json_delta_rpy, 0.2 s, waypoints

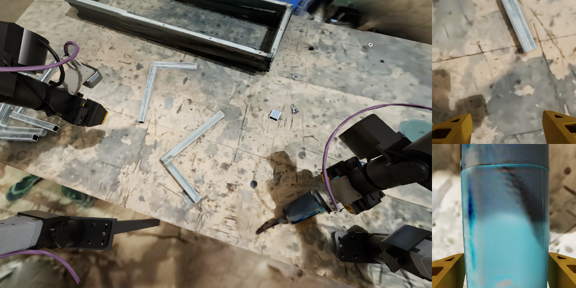R 133 -291 70, -12 7 -99, 88 47 -7, 58. L 303 340 145, 30 -14 -94, -42 -91 0, 51. Camera 64 2 577, 34 3 -94, 4 -100 -2

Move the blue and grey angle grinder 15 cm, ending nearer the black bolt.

{"right": {"position": {"x": 2.3, "y": 9.3, "z": -4.2}, "rotation": {"roll": 4.1, "pitch": -2.0, "yaw": 1.8}, "grip": 0.18}, "left": {"position": {"x": -0.1, "y": 0.0, "z": 0.0}, "rotation": {"roll": 0.0, "pitch": 0.0, "yaw": 0.1}, "grip": 0.56}}
